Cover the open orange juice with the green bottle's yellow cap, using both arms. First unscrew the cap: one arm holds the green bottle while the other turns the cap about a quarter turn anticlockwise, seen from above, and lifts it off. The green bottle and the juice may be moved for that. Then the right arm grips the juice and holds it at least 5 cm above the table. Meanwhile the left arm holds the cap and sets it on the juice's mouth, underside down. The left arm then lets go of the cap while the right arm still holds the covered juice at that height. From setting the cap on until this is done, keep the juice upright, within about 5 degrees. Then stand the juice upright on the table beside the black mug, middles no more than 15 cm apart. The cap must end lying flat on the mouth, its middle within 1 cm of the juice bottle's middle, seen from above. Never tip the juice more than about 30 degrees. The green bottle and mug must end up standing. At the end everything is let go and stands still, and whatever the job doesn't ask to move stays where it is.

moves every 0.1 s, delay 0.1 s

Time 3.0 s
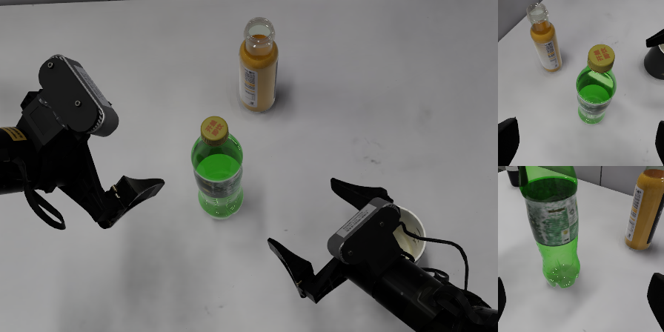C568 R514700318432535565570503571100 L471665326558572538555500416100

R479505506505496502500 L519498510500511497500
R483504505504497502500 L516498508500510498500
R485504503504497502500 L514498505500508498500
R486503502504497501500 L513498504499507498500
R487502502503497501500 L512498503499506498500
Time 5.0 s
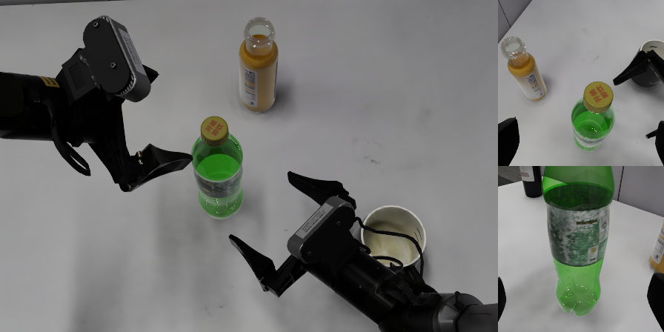C568 R504704321428527563566501575100 L479665332567569527539499408100

hold
R494502506 L502501500500500500491
R488503513 L504502500500501500491
R480506520 L507504501500503500485
R478509523 L509505501500504500489
R480511522 L510504501500504500494
R488509514 L507502501
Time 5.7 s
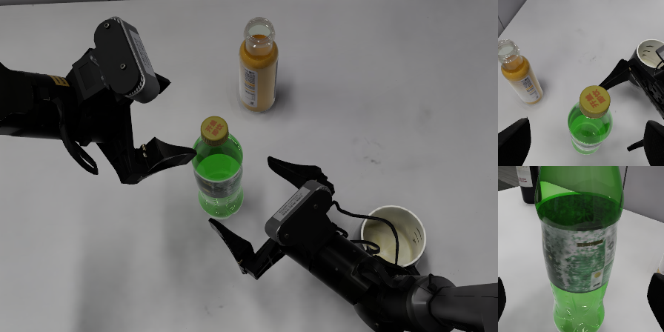C568 R495705328427526564566501575100 L481667332568569524535498406082

R490508511 L506502501500502500490
R491508510 L506502501500502500490
R491508511 L506503501500502500494
R492507509 L506502501501502500500
R494506507 L504502501
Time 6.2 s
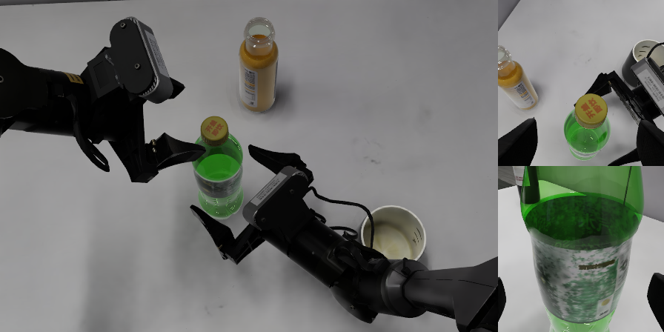C568 R491707332427526564566501575100 L484668333569569522532498405072

R495505506 L504501501501502500500
R496505506498500499486 L503501501500502500490
R496505507498500499486 L504501501500502500490
R496505507498500499492 L504502501500501500495
R498505504499500499460 L503501500
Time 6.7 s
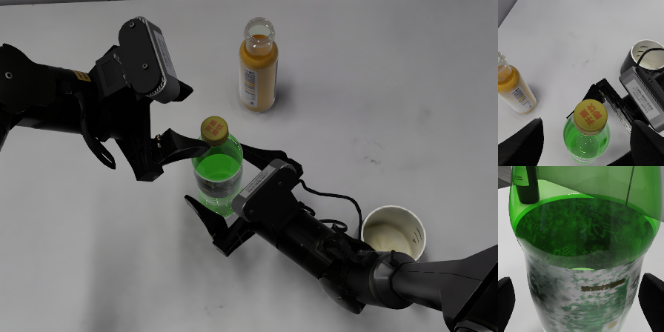C568 R488708334427526563566501575087 L486669333569569521530499405063

R501504503499500499460
R502503502499500499460
R502503501499500499460
R501503500499500500460
R501503500498500499460
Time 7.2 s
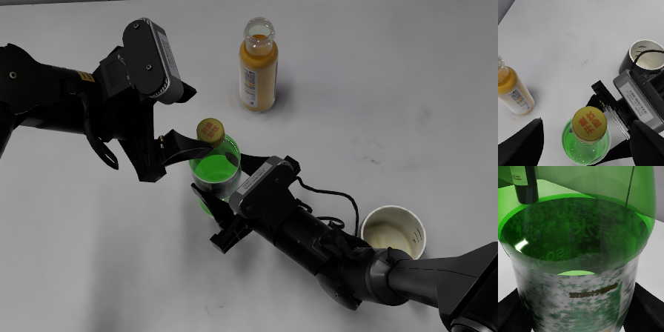C568 R487708335427526563566501575054 L486669333569569520529499404063

R501503500499500500460
R501503500
R501503500
R501503500
R501502500
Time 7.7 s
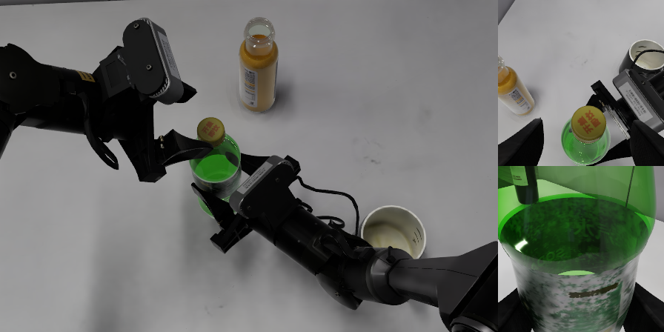C568 R488708335427526563566501575054 L486669333569569520529499404063

R501502500
R501502500
R501502500
R501502499
R501502499
R501502499
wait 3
L504505501500502500500
L509510502500504500500
L513514502500506500500
L515516503500507500500
L512512503501506500483
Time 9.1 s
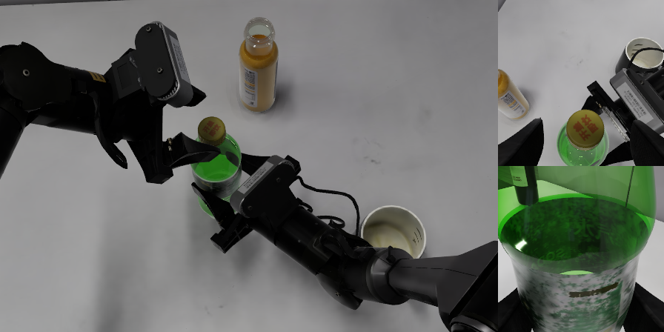C568 R488708335427526563566501575054 L490673333570570515523497403060

L508508503501504500483
L504504502501502500460
L502501502501500499460
L501500502501500499466
L501500501500500500471
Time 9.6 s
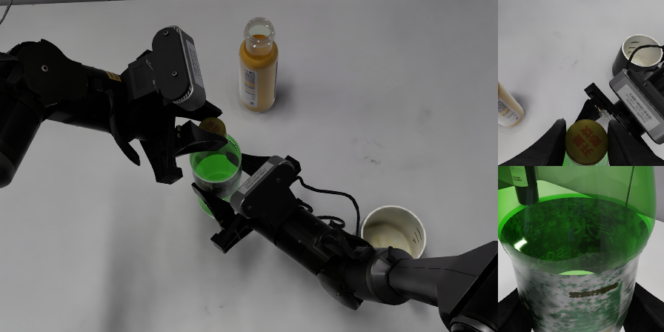C568 R488708335427526563566501575054 L491675334570570513521498402030

L501500501500500500471
L501500501500500499471
L501500501500497500490
L501500501500494500490
L501500502500487500490
L500500502501481500490
L500500503501476500490
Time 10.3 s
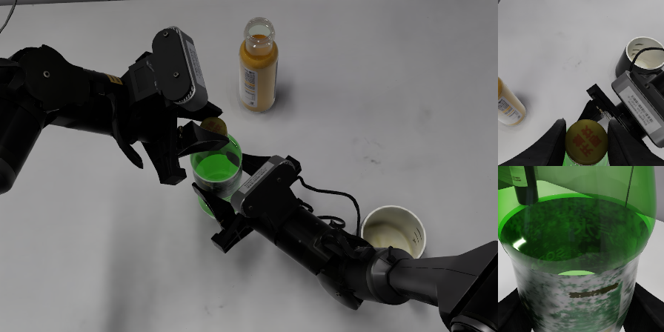C568 R488709335427526563566502575054 L491675334569570520529498404030

L499500503500474500490
L499500503500473500490
L498500503500473500490
L498500503501473500490
L498500503501473500490
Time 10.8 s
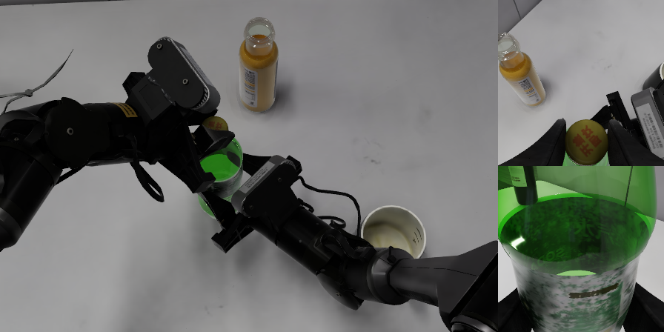C568 R488709335427526563566502575054 L492675335557570542560499420030

L498500503501473500490
L498500502501473500490
L497500502501473500490
L497500502501473500490
L497500502501474500490
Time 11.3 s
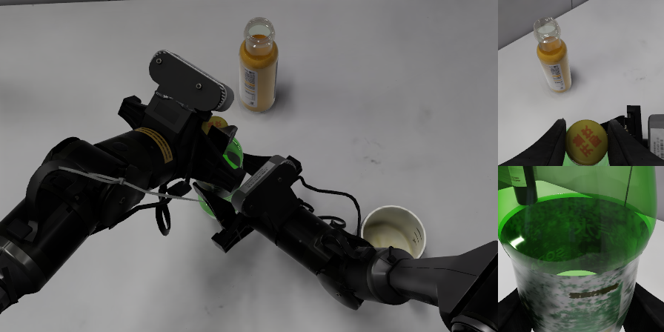C568 R488709335427526564566502575054 L491675335537571560585500447030

L497500502502474500490
L497499503502474500490
L497499503501474500490
L497499503501474500490
L497499503502474500490
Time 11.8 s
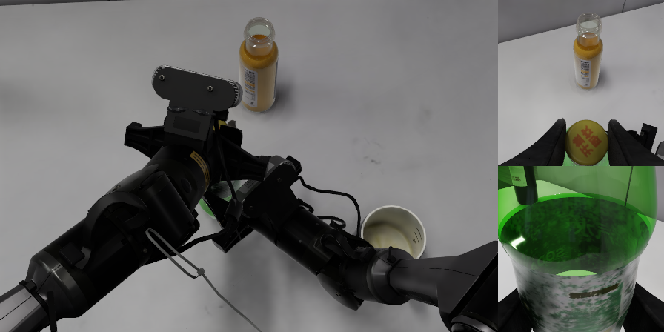C568 R488709335427526563566501575054 L491674335511571570599501484030

L496499503502474500490
L496499503502474501490
L497500503502478501490
L497500503502482501490
L497497503502489501490
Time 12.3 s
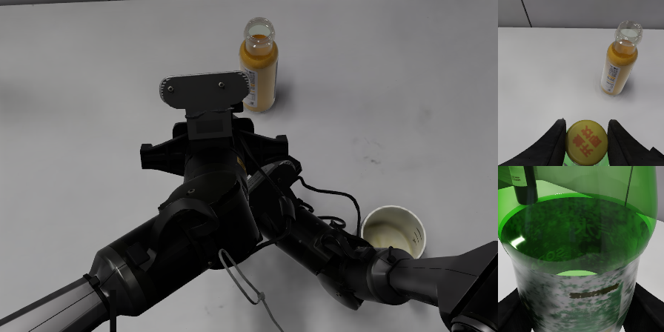C568 R488709335427526563566501575054 L490674335489570570599501514030

L498495503501494501490
L498489503501498502490
L498482503
L498477502
L498475502
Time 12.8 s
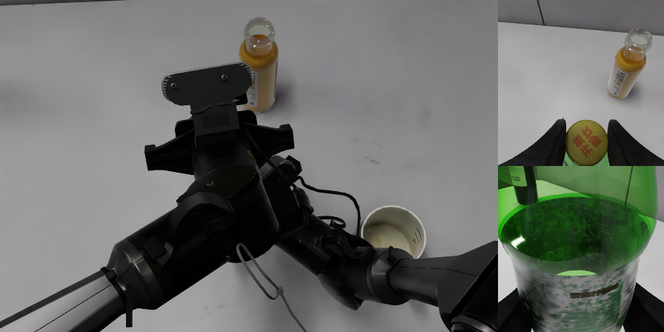C568 R488709335427526563566501575054 L491670336487570570599501517030

L497483502
L496491501
L496496501
L497497501
L497497501
